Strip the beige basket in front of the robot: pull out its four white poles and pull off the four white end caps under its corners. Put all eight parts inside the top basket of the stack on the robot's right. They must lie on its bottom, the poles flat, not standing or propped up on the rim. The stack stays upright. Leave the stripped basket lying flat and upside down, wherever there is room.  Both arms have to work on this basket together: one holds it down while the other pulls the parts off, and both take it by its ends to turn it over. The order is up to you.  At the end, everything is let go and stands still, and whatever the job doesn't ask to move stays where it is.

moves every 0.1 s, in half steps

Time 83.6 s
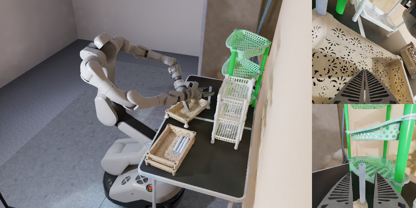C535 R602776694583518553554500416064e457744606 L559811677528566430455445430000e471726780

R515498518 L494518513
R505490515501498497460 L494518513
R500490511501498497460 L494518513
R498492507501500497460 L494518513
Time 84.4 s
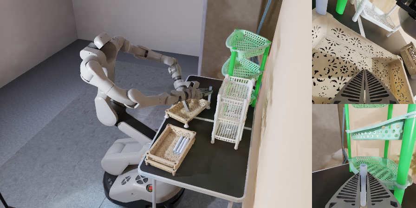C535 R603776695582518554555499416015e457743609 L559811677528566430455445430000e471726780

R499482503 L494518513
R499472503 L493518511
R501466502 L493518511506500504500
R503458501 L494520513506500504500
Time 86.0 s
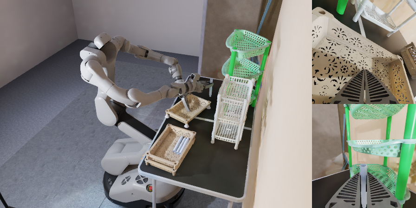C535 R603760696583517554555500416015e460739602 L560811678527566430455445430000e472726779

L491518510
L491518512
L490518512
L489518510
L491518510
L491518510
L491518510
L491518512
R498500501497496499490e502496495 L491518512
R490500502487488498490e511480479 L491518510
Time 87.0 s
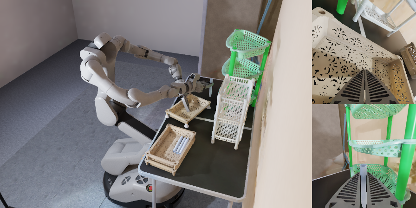C535 R603760696582517555555499417015e460739602 L559811678527566430455445430000e472726779

R480504497471478502490e523456458 L491518510
R469506479459470504490e531430438 L491518510
R459514447447466507490e531408423 L491518510
R451520401439468514490e526388414 L491518512
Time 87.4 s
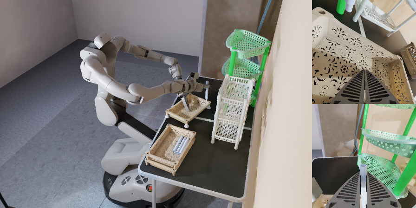C535 R593765692566540563574480435015e465724589 L559811678527566430455445430000e472726779

R443516350435474520490e518370410 L491518512
R435506304434482524490e503358409 L491518510
R425488272438492529490e488354415 L491518510
R416466258445502531490e472358423 L491518510
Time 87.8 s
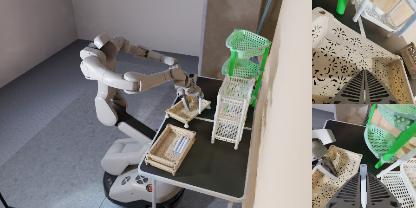C535 R579770661549572549585473455015e467701574 L559811678527566430455445430000e472726779

R408446265453510530490e461370433 L491518512
R402434291463514528490e454386444 L491518512
R411432330472516523490e455408457 L491518510
R429442375481516518490e462432471 L491518510
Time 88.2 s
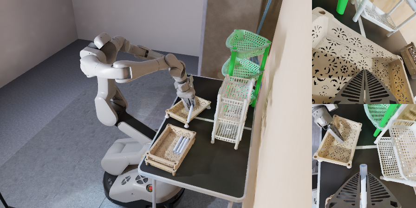C535 R559761620534591524587480454015e459679563 L559811678527566430455445430000e472726779

R456462425489510510490e475458484 L491518510
R483482466494504502490e486482492 L491518510
R496496489 L491518512
R501502496 L491518512
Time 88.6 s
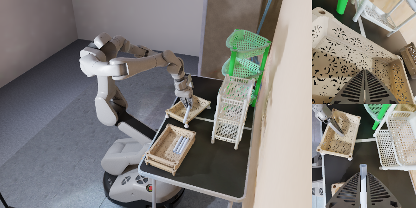C535 R553756611531593518585481452015e456674561 L559811678527566430455445430000e472726779

L491518510
L491518510
L491518510
L491518510
L491518512
L491518512
L491518510
L491518510
L491518510
L491518510
L491518512
R485528495496500508490e509502507 L491518512
R453594477482500526490e530508530 L491518510
R416652450466498542490e552514556 L491518510
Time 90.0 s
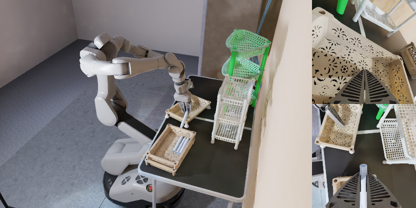C535 R547769606520598509587487452015e459675565 L559811678527566430455445430000e472726779

R397662429456498548490e560518572 L491518510
R408626423455498540490e554518572 L491518510
R442570447468498524490e536512553 L491518512
R476528481487498511490e516506526 L491518512
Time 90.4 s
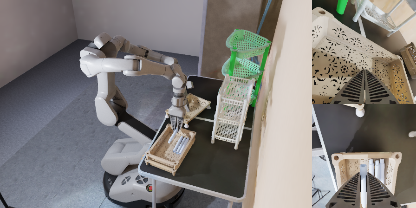C535 R532790592497599484589495455015e467677575 L559811678527566430455445430000e472726779

R494506500 L491518510
R498502505 L491518510
R498504505 L491518510
R497504503 L491518510
R495504504 L491518512
R497504503 L491518512
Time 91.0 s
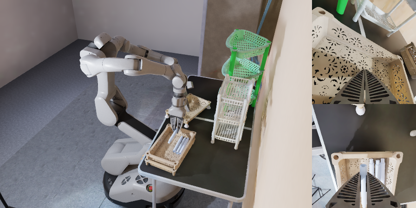C535 R532791592496598483589496455015e468678577 L559811678527566430455445430000e472726779

R497502503 L491518510
L491518510
L491518510
L491518510
L491518512
L491518512
L491518510
R500510500 L492508503
R500520500 L497498497
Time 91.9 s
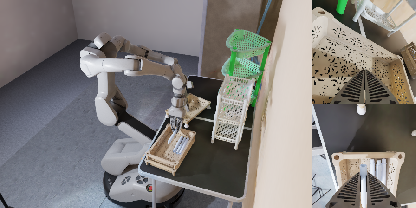C535 R531792592496598483589496455015e468678576 L559811678527567431455445429000e472726779

R502526499 L499490492
R502526499 L500482494
R503526501 L499472496
R503522501 L500474500
